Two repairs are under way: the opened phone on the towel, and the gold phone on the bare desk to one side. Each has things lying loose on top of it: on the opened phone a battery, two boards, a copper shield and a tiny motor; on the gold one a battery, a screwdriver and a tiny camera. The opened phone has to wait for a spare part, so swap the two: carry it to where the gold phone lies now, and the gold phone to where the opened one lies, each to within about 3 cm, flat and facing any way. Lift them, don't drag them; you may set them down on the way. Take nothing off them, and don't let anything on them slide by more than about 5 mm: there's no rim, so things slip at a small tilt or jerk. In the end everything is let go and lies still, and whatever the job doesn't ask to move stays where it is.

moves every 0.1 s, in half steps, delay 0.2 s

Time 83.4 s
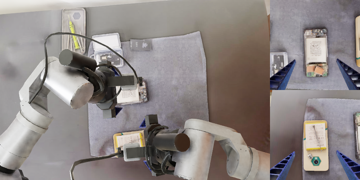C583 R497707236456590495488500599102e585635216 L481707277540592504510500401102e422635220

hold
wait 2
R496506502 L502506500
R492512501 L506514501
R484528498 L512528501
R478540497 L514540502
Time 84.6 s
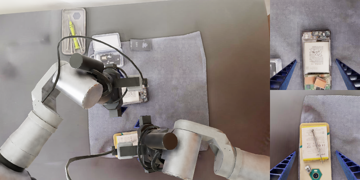C583 R492717236456590495489500599097e580639215 L484717278539592504510500401097e426636221

R500506498498500500490 L496506502502500502489
R500502498500500500484 L500502500500500500484
R500500498500500500488 L500500498500500500489
R500500498500500500481 L500500498500500500481
R500500498500500500486 L500500498500500500486
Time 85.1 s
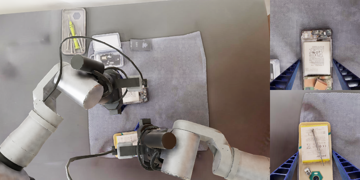C583 R492718236457590496489500599078e579640215 L484718278539592505511500401077e426635221

R500494498500500500487 L498496498500500500489
R500488498500500500487 L498490498500500500489e489488507
R498478500 L500480500500502500489e487482510
R498470504 L502470502
R498470504 L504472500
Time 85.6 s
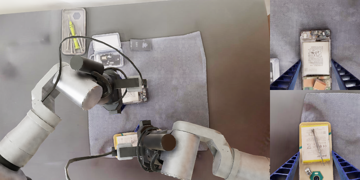C583 R493717236457590495489500599078e579640215 L483716278539592504511500401075e424634222

R500474502 L502476500
R498484502 L502484502
R498492502 L504492502
R498496502 L504498500
hold
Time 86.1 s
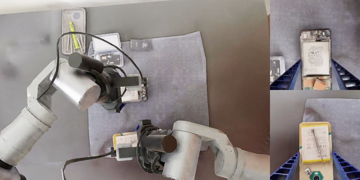C583 R492712236457590495489500599078e580638216 L483712278539592504511500401075e422632223

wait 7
R506500503 L494500497
R509500507500502500490 L488500497
R520500519500508500490 L473500491500494500490
R527502525500514500490 L461500487500490500490
R537504531500520500490 L452502484500488500490
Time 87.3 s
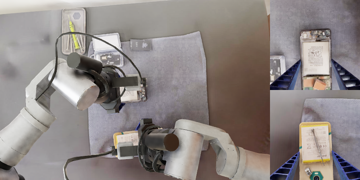C583 R494711238456590496491500600078e582638215 L481711277539592505512500401075e419632221

R537502531498524500490 L450502484500484500490
R538502533500526500490 L448502484500482500490
R536502533500524500490 L448500482500484500490
R539502531500524500490 L448500484500484500490
R536502535500524500490 L447500488500484500490
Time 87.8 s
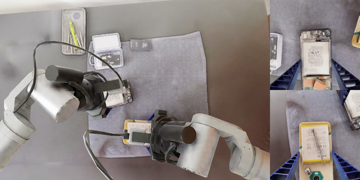C583 R503712246456590505511500599078e587636213 L468712273538592510526500403075e408633214

R538502533500524498490 L447502489502482500490
R538502535500526498490 L444502493502482500490
R538504535500526500490 L444502495500484500490
R536504537500524500490 L446500499500484500490
R538504539500524498490 L445500501500482500490
